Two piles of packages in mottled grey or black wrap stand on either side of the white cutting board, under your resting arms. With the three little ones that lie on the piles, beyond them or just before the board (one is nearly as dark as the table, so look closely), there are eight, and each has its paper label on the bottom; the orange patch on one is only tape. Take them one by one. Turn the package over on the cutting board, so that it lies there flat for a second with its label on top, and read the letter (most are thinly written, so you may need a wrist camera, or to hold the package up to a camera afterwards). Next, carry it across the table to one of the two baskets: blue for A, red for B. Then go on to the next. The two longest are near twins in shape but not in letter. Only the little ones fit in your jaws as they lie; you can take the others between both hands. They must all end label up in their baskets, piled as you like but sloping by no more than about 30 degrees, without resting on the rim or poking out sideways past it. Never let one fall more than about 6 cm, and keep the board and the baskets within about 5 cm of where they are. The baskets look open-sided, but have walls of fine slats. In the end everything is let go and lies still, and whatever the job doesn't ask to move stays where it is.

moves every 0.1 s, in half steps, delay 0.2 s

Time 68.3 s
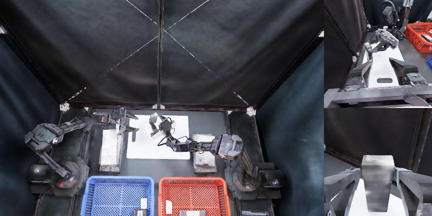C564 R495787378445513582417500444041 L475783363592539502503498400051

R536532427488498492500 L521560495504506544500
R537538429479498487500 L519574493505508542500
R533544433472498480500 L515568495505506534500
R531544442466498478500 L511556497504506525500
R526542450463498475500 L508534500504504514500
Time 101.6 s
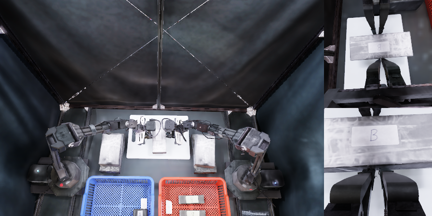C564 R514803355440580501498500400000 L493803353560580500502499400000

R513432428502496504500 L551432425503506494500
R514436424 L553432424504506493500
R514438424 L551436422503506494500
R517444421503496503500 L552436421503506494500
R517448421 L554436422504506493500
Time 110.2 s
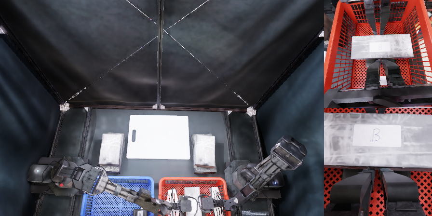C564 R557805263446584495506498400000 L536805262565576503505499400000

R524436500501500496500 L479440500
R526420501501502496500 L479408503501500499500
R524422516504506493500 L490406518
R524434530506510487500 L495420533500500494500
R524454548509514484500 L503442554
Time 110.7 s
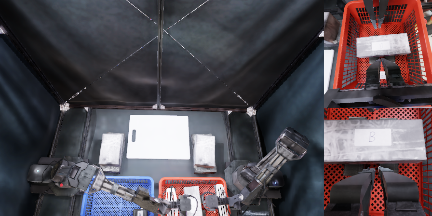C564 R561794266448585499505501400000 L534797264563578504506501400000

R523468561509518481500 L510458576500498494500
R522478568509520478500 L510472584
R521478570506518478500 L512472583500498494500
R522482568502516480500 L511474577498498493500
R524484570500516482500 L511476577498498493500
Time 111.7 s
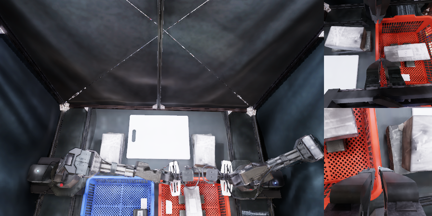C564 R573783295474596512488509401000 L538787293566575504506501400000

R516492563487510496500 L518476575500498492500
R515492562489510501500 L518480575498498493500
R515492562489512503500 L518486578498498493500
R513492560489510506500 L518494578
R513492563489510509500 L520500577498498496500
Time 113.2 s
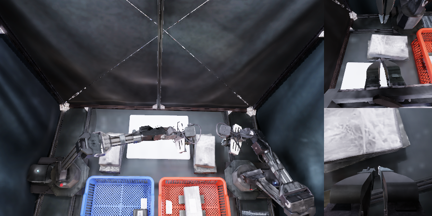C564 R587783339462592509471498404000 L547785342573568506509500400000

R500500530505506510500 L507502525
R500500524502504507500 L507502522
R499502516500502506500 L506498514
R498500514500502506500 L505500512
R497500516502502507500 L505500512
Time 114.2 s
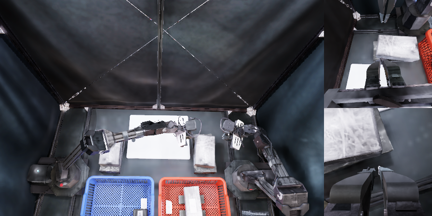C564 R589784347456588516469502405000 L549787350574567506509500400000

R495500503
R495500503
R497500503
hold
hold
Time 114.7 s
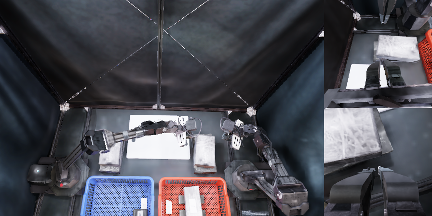C564 R589784347455588516469501405000 L549786350574567506509500400000

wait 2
R497508500 L499508499
R494518497 L498520496499498501500
R493540496 L495546493499498507500
R490560491 L495570490496498513500
R485570489 L501578490496498513500
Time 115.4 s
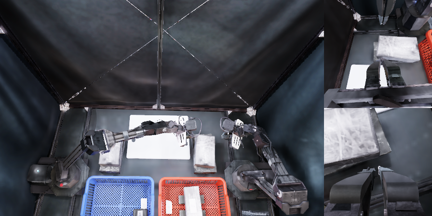C564 R589786348455588517467501405000 L550787350574566507509500400000

R482568490 L508578488498500511500
R474552490 L525550485
R465538491 L534532477
R467522492497496500500 L538506470500504497500
R472512489 L535490464501504496500
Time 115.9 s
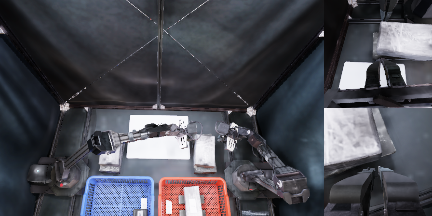C564 R585797349455588517468501405000 L551802351569572507511499401000

R482502490499498501500 L526482465500504494500
R484498488 L523470462501504493500
R484486488 L520458459501504493500
R484476488497494503500 L521442462500504492500
R484450488492492503500 L519408458494502486500
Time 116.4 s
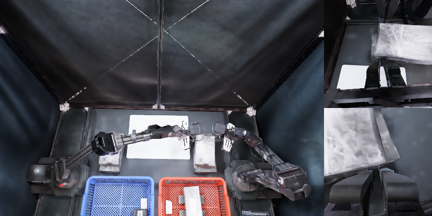C564 R583799349455588517467501406000 L554803350569572507511500401000

R482428490488490505500 L517378457489498479500
R482398490482488505500 L513340453483494474500
R484422491488492505500 L512362457487496478500
R480412490483492504500 L509346457485496475500
R474398487480490504500 L503340455482494475500
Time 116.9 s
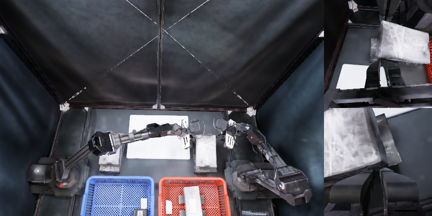C564 R581787347453588507472493404000 L553794348572570504514492401000

R475420489485490505500 L505364459487496478500
R471418485485490505500 L499360459487494478500
R468428488486492506500 L499374459488496481500
R468432488488490505500 L498380460489496482500
R470458489493492505500 L501410463494500486500
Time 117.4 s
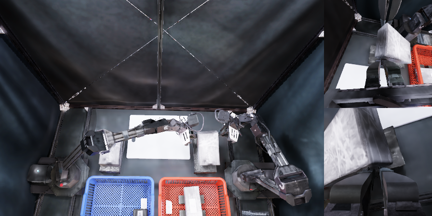C564 R580770346453588495476481405000 L552776346577564502519481404000

R472476489496494504500 L505434467497502489500
R477486490499494504500 L507444471499502489500
R478490488499494504500 L508448473499502489500
R477492490500494506500 L508450473499502489500
R477492490500494506500 L509450475499502489500
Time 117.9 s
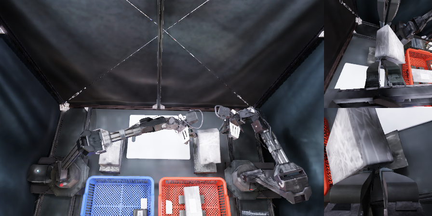C564 R579764346453588490477477405000 L551769345578563501520477405000

R477492490500494506500 L510452474499502489500
R477492490500494506500 L507450474501502490500
R478492488500494506500 L509450475501502490500
R477490490500494506500 L508450473501502490500
R477492490500494506500 L508450473501502490500
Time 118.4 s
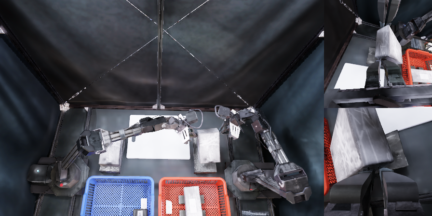C564 R579764346453588490477477405000 L551769345578563501520476405000

R478490491500494506500 L508450473501502490500
R477492490500494506500 L509454475501502490500
R478492491500496506500 L510448471499502489500
R478492488500494506500 L508452473501502490500
R477490490500494506500 L510450471501502490500
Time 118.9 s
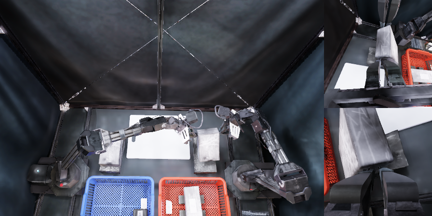C564 R579764346453588490477477405000 L551769345578563501520477405000

R480490490500494506500 L510450474501502490500
R477492490500494506500 L510452471501502490500
R477492490500496506500 L508452473501502490500
R477492490500494506500 L508450473501502490500
R480492490500494506500 L510450471501504490500
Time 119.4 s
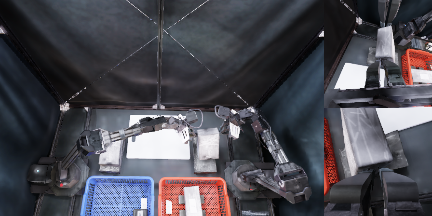C564 R579764346453588490477477405000 L551769345578563501520477405000

R469490496505494507500 L500450476505504491500
R459492501507496507500 L493452481508502494500
R440492513520494507500 L471454493517502502500
R423494520527494508500 L456460504524502506500
R409494523533494508500 L444464509529504510500
R405494525535494509500 L440468510529504513500
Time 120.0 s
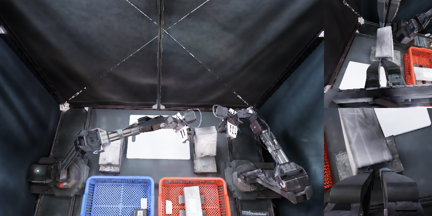C564 R575764349453588497477484404000 L547768347575565505521484404000

R402496525535494509500 L438472512530504514500
R402498522535494509500 L440474510532504512500
R401500521535494509500 L441480506532504515500
R401498521535494509500 L441482506532504515500
R403500521535494509500 L444482509532504512500
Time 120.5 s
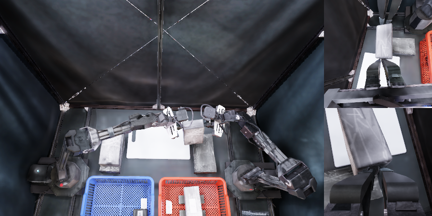C564 R559764358450584520478510403000 L531768357565573521522508403000

R403498521535494509500 L445484507532506510500
R405504522533492508500 L450490511529506504500
R406508523532492507500 L454490515530506500500
R406506523532492507500 L457494518528506496500
R404500524533490508500 L458496516529506494500
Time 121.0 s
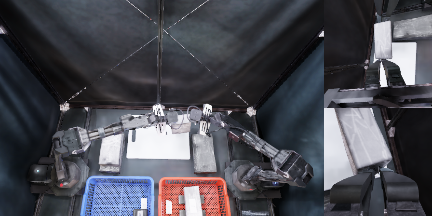C564 R544767367449576540477532408000 L515770366555575537519533407000

R402496525534488507500 L459494519531506493500
R401494527536486508500 L460498521531508493500
R399494522534486507500 L460500518529508494500
R405492516532486507500 L462504512528508496500
R421486501524484506500 L484500497518510498500
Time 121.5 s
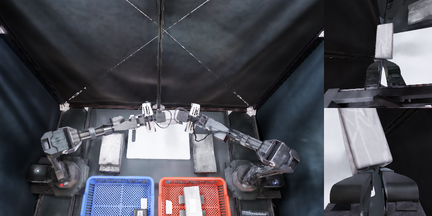C564 R530773377449567554476550417000 L501773377554566553520551416000

R424494486521482503500 L489510482513512498500
R425502479519484503500 L485518475510510498500
R429506450511482502500 L490524448504512498500
R441504428507482501500 L499518426501512499500
R455506403494482500500 L510516402492514500500
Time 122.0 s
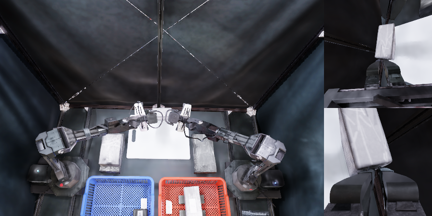C564 R520778382448559562475559423000 L491777381553559561521560423000

R466508386486482498500 L518520384483516504500
R472510378473482500500 L523524373472520504500
R474506382466484502500 L523524373463518502500
R475494411472490507500 L523516402472514499500
R478498413468490509500 L522522407467512498500
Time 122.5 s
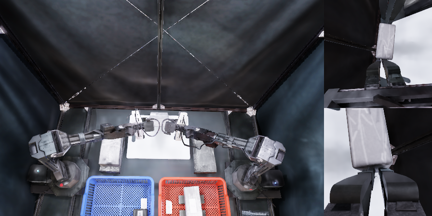C564 R517783368448567553484553417000 L488782368553567552515553417000

R478506405464486508500 L522528401463516499500
R479516401456486507500 L520544394455516500500
R479524403452488508500 L517550397452514500500
R478532413454488510500 L515562409452512500500
R482542427455492508500 L513572420452512500500
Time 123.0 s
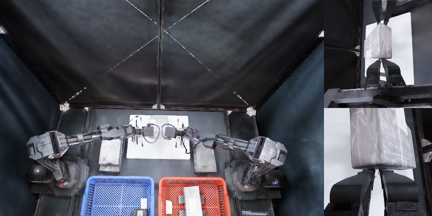C564 R517790354447580530493530405000 L488788354555579529506531405000

R480548442464494508500 L513576431460510499500
R482548451472496507500 L512578441467506500500
R485546463485498505500 L507574453477502501500
R491542471490500505500 L504568463486500501500
R505526483497500503500 L487550475493498502500
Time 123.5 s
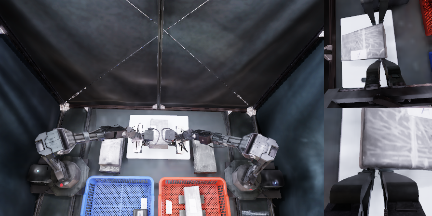C564 R517804343446584504499503400000 L488802343555584502498504400000

R521514489499500501500 L472540483495498503500
R527502508 L465528503495500506500
R531496528 L463520523495500506500
R524492530 L469516523496498504500
R514492529 L477516525496498504500
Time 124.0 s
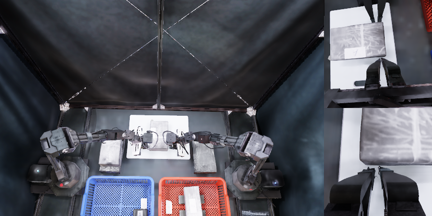C564 R519810342446584501500501400000 L486808341555583499497501400000

R506492527 L488516519
R502490528 L491516522
R499488531 L491514522
R497488524 L492512515
R497488519 L493512510
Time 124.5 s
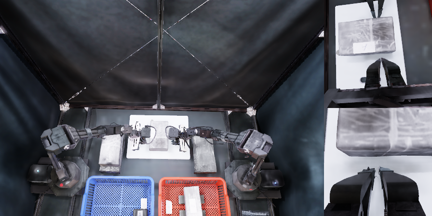C564 R522811348446584500498499400000 L484809348555584499499500400000

R497486516 L493512507
R497484519 L495512509
R497486521 L495512512
R497486519 L495512509
R496486510 L495512503
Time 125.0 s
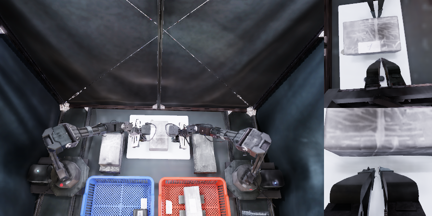C564 R522811352446584500498499400000 L484809352555584499499500400000

R497486506 L493512499
R497486503 L493514493
R496486504 L493512493
R496486504 L493512493
R497488503 L494510495
R497488503 L494508497
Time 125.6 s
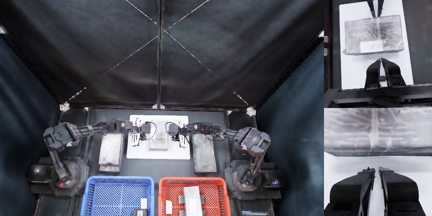C564 R522811354446584500498499400000 L484809353554584499498500400000

R497488503 L494506497
R497490500 L497504495
R499494501 L498504496
hold
hold
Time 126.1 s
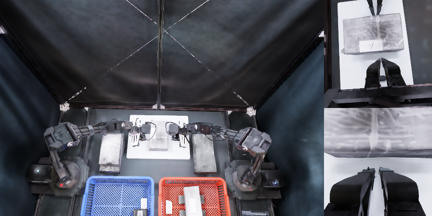C564 R522810354446584501499500400000 L483810353554584498498499400000

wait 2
R499500510 L502500507
R497500516 L505498515
R487500523 L515498525
R479506524 L530492532
R471506514 L538488523501500496500
R467508500497498500500 L543482512503500494500
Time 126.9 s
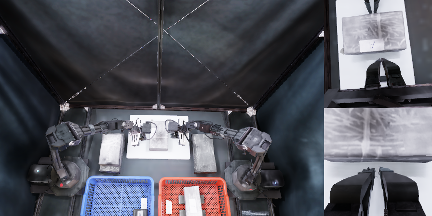C564 R520808357444583502499502400000 L484811354553585497498499400000

R471502493 L538478502503502494500
R475500486499496501500 L534478495504502493500
R479492481 L529466494504504493500
R480484480 L529458491504502493500
R476466470 L523440480504502493500
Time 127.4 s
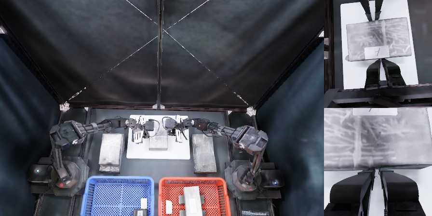C564 R516807360444583503498502400000 L488811357553585498499499400000

R471452460 L518424474505504491500
R463442448502496504500 L508412461505504491500
R455440433502494504500 L500414446504504493500
R451442423502492504500 L494416435504504493500
R450440421502492504500 L494418432505504491500
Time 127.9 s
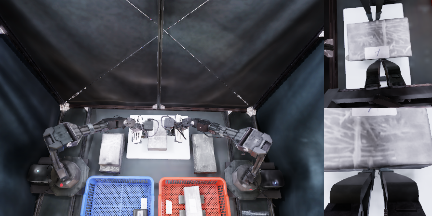C564 R514799357444583503496501400000 L486804354553585498500498400000

R449442419502492504500 L492418431505504491500
R449444416500494503500 L491424430504504493500
R449448416500494503500 L491426430504504493500
R449448416502492504500 L488430430504504493500
R449452414502492504500 L488432427504504493500
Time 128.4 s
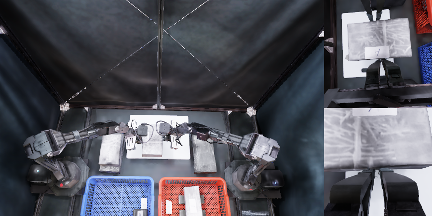C564 R508788344444583502496500400000 L479792342552585499500498400000

R447454412502492504500 L486436429504502493500
R446456411500494503500 L485442424503502494500
R447458412502494504500 L485442427503504494500
R447460409502494504500 L485446427504504493500
R447464409500492506500 L485450424504504493500
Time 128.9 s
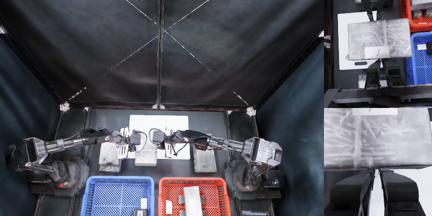C564 R500779331444583502497500400000 L472783328551586499501498400000

R447470409499492504500 L483458423503502494500
R446474411499494504500 L482460425503504494500
R444482410500494503500 L479466425503504494500
R444488410500494503500 L479472425503504494500
R446492411502494504500 L480474426503504494500
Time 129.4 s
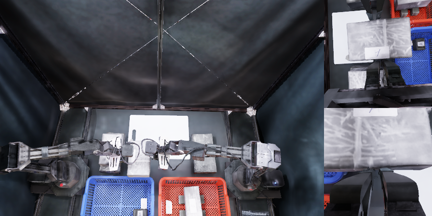C564 R492773315443582501498500400000 L464777312550587500501499400000

R448498411500494503500 L480476426501504496500
R447498415 L479482427501504496500
R449502416 L478484429503504494500
R447506415 L481488429503504494500
R449506416 L479492427503504494500
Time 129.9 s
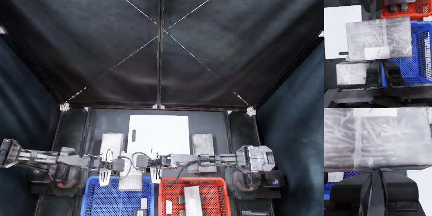C564 R483771299443582500499499400000 L455775296548588499502498400000

R449508416 L479494430504504496500
R450508418 L478496432504504496500
R452512425502498507500 L480498436505504494500
R457510432500498508500 L483500444505504494500
R466510445500496508500 L492498458505504494500
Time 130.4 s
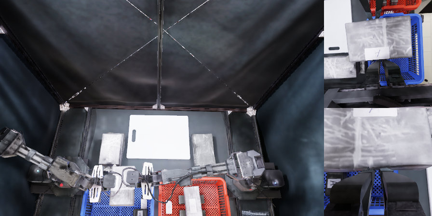C564 R475772284443582499500499400000 L447776280547589499502498400000

R468508455500496508500 L495500466504502496500
R471504460500498508500 L497500473504500496500
R474504466500498508500 L500500476504502496500
R477502469502498507500 L503498481504502496500
R479500473500498508500 L506498484504502496500
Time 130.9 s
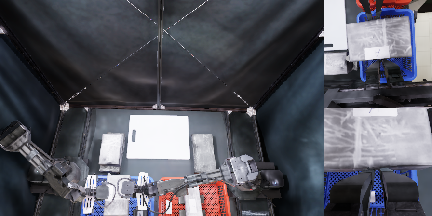C564 R470774274440580499500499400000 L442777271547588499502498400000

R480498477500498506500 L507496490504502496500
R482500478500498506500 L508496488504502496500
R482498475499498507500 L509498490505500494500
R482498475500498508500 L508496488505500494500
R483500480502498507500 L509496490504502496500
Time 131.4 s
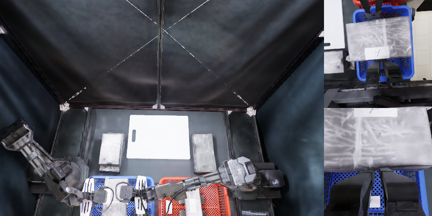C564 R468775271439579499500499400000 L440778267547589499501498400000

R485498484500498506500 L512494495504502496500
R488496486 L513492498
R489496488 L514492499503500494500
R489496488 L517490499503500494500
R489496488 L515492498503500494500
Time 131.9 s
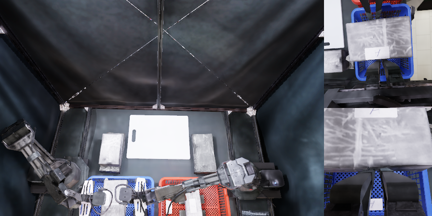C564 R467775269438578499500499400000 L439779266546589500501499400000

R490496491 L517490499503500494500
R491498489 L516490501503500494500
R490496491 L516490501503502494500
R491498492 L516492501503502494500
R490494491 L516490501503500494500
R492498490 L517492499
R492496490 L517490499503502494500
R492498490 L516490501503502494500
R493498493 L516488501503500494500
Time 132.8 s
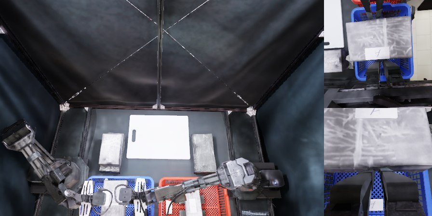C564 R466775269438578499500499400000 L439779266546589500501499400000

R491498495 L516490501503500494500
R493498493 L516488501503500494500
R493506493 L516498501
R493514493 L516506501503502494500
R494536497501498501500 L514526502503502494500
R496556499 L516542503501502493500
R497572500501498499500 L516556506
R499578501 L515562508
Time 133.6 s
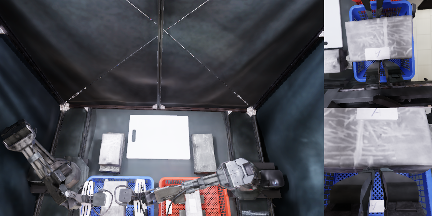C564 R466778268437578498500498400000 L438782265546589500501499400000

R500584503500498497500 L515566508
R500584503 L513564506503502497500
R499556504 L513542506
R497550506501500499500 L515536508
R499548507 L515534508
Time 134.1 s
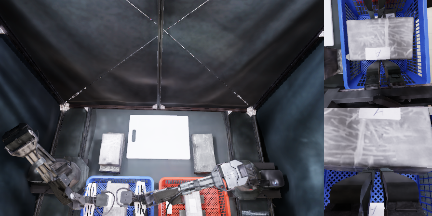C564 R466792267438579497501498400000 L438797266547588499501499400000

R499550507 L515534508
R499538507 L515524508
R499532507 L516518506
R499530507 L515516508
R497528506 L515514508
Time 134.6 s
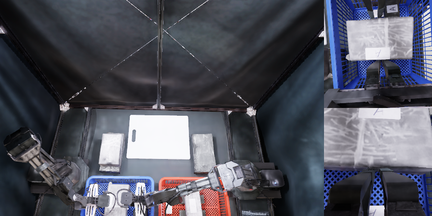C564 R466800267439580498501498400000 L438804266547588499500499400000

R497526506500500500500 L515512508
R499524507 L515512508
R499524507 L515510508
R497522506 L515508508
R499518507 L515504508
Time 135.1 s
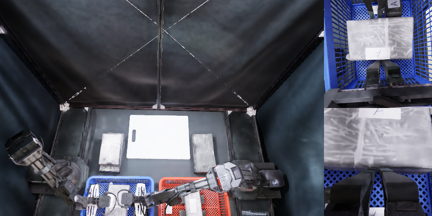C564 R466804267440580498501498400000 L438808266547588499500499400000

R499514507 L515498508
R499510507 L515494508
R499508507 L515496508
R499508507 L516494506
R499508507 L516494506
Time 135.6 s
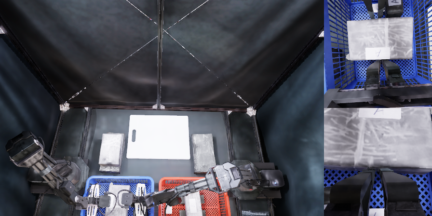C564 R466806267440580498501498400000 L438810266547588499500499400000

R499508507 L516494506
R498506509 L515494508
R497508506 L515494508
R496506507 L515494508
R502508504501498499500 L507490507501496499500
R504510501501498496500 L502488507503498500500
R513496498503500494500 L492468503
R520478496502500491500 L480452501501498501500
R518436498 L476424497
R518400498 L474406496502500504500
R509388514500500506500 L478410515505496507500
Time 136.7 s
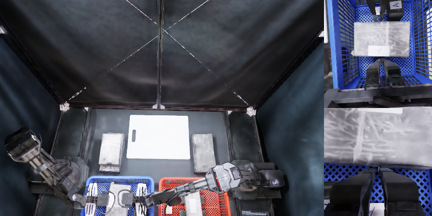C564 R468806268444583499500499400000 L436804268547588502501501400000

R504402528502500507500 L479422529506494511500
R497428551502502507500 L481446551508492518500
R490450577502506507500 L484462566510488522500
R486462587502508507500 L484474574506486524500
R488470588500508508500 L483480576504488522500
